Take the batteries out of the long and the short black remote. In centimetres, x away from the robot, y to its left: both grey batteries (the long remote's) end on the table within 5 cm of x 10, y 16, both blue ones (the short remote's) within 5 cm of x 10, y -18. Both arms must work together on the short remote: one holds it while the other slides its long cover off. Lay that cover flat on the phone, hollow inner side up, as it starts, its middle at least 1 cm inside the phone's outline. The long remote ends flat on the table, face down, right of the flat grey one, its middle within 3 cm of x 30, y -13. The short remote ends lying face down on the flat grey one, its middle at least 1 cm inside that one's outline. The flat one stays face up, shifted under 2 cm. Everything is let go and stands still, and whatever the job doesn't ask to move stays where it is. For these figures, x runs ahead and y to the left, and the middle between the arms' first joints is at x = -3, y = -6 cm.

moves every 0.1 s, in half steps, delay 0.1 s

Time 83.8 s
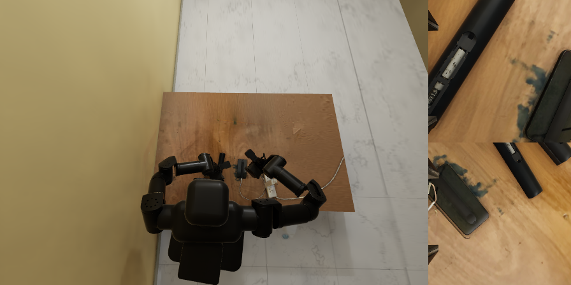C572 R563842314477594524571500570071e616744246 L505872304523597509527503404092e430769286

L496502498500540504505
L498502496498540504507
L494502499498540504500
L492504499500542504507e508482515
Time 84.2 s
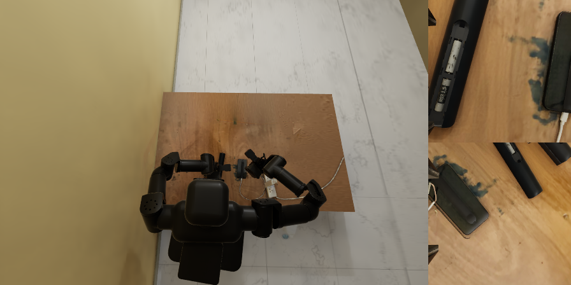C572 R563842314477594524571500570071e616744246 L505872303523597501499501400100e432764291

L490506499500540504500e507486511
L497502494500522502500
L500500500500506502500
hold
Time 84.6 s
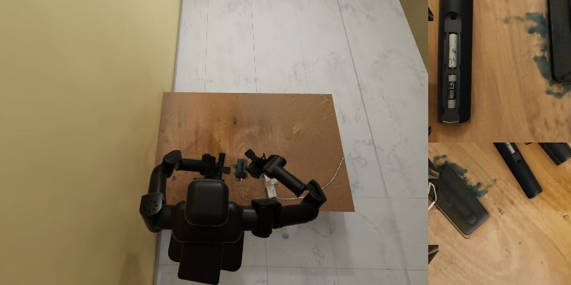C572 R563842314477594524571500570071e616744246 L504873303521598497481501402104e434762293

hold
hold
hold
L516512498
L528522497
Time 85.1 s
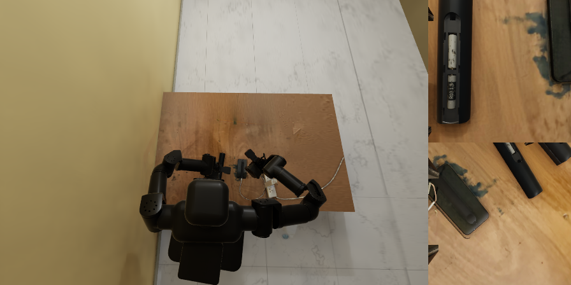C572 R563842314477594524571500570071e616744246 L505874304520598498482502402104e435762293

L527522493
L517520494
L516518496e514524478
L517516494e511524477
